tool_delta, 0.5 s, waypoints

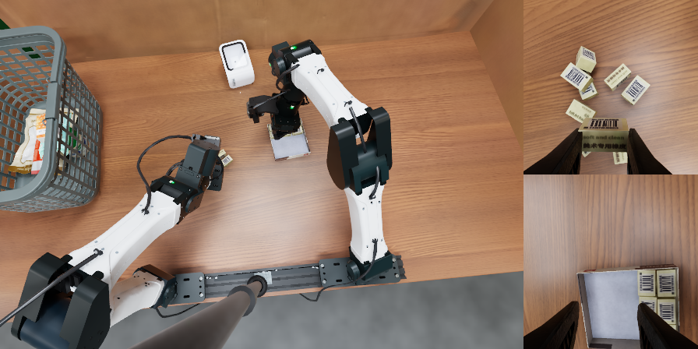R 34 727 371, -22 96 -19, -7 18 98, 41. L -152 733 268, 3 82 57, 99 6 -14, 31. Camera 824, -1 95 32, 100 1 0

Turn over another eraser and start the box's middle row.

R565455509526522517501 L492520488500522526494
